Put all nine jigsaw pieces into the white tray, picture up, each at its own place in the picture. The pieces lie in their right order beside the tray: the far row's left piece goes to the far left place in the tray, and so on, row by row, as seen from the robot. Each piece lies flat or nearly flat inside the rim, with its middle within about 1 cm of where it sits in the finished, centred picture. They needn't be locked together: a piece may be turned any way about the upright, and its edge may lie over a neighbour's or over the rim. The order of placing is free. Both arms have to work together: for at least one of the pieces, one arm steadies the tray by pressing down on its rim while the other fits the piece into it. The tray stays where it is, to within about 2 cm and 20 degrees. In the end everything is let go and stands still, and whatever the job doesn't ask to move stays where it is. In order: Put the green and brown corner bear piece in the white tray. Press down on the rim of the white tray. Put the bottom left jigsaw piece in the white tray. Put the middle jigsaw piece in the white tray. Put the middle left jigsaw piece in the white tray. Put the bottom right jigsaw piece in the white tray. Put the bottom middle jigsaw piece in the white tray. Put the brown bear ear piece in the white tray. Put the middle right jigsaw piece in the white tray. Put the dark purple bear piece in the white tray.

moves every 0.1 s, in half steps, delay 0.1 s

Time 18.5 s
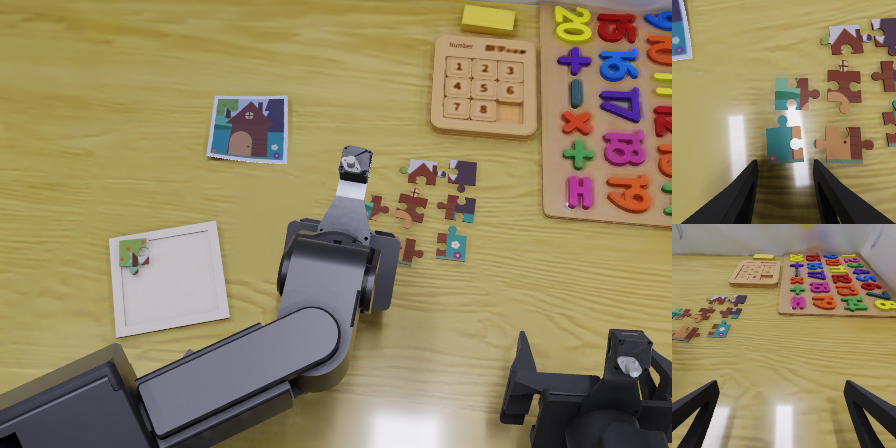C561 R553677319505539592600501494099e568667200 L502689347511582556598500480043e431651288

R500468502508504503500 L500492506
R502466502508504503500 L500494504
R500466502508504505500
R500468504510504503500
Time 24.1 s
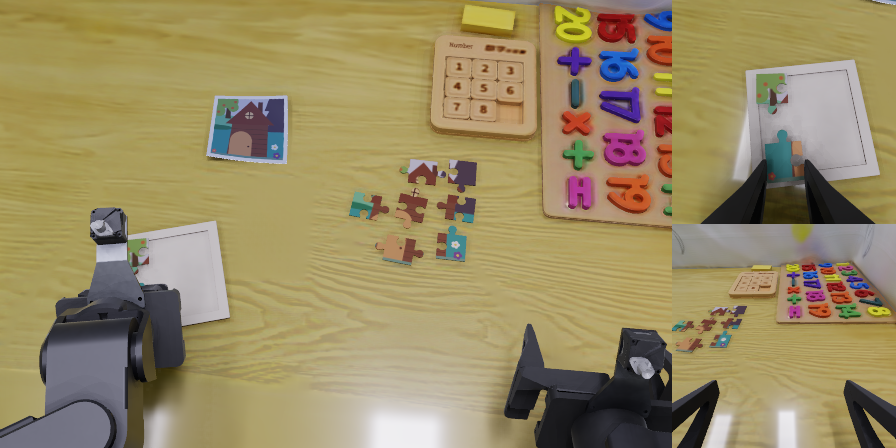C561 R553673319506536593600503492099e567667200 L451687331495582557600500508029e393650268

L494512500
L502508500
L504502500
L506500500
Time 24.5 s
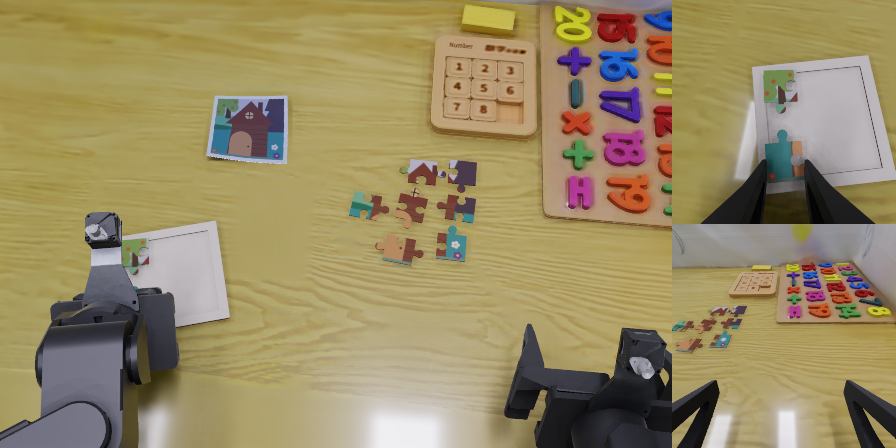C561 R553673319506536593600503492099e567667200 L450689331494581558600501509029e393651266

L506500500
L504500500
L504500500
hold
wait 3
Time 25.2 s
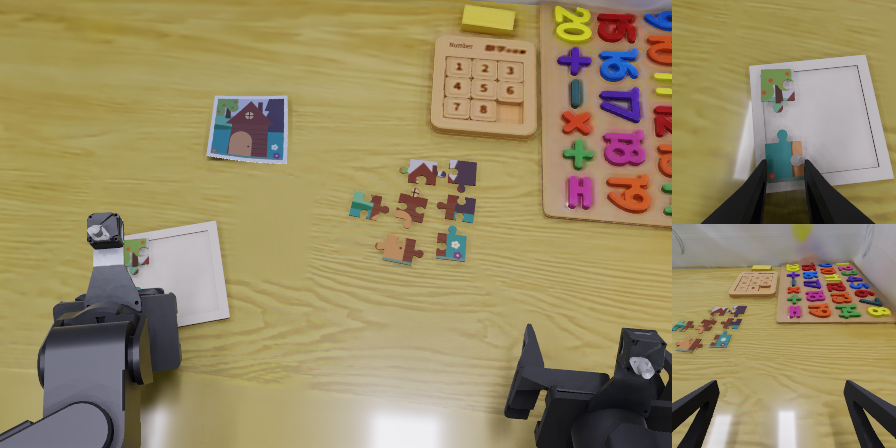C561 R553673319506536593600503492099e567667200 L450689331494582558600500509029e393651266

hold
L500500500500498500514
L500500500500498500514
L500500500502500500510
L500498500
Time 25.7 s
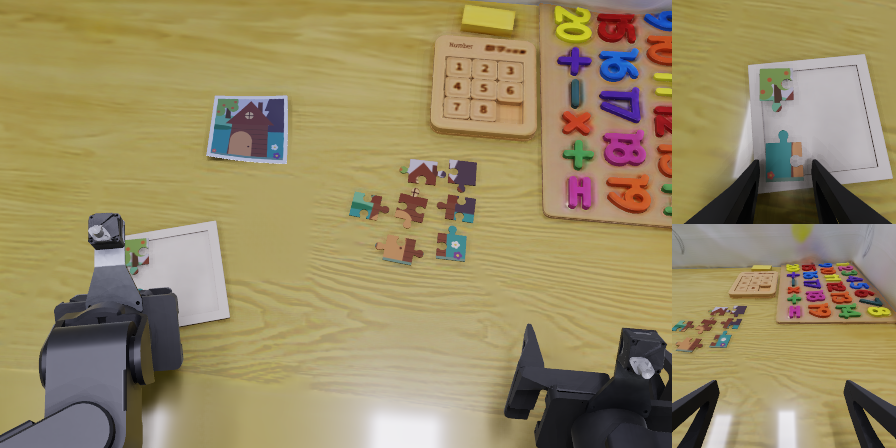C561 R553673319506536593600503492099e567667200 L451689331495581558600500510041e393651266

L500486504
L503468510
L526462524502508502500
L551454538506518502500
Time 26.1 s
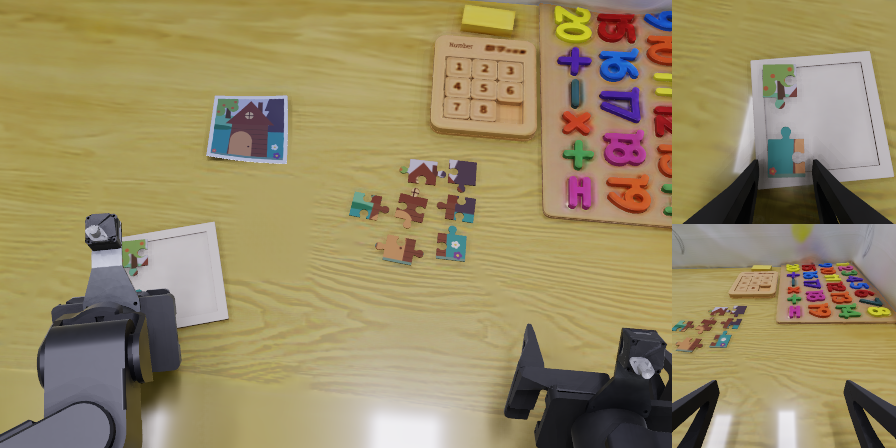C561 R553673319506536593600503492099e567667200 L451687331494583555600500510041e395651269

L566462543506518500500
L573474538504514500500
L573482536502512502500
L548484530504508502500
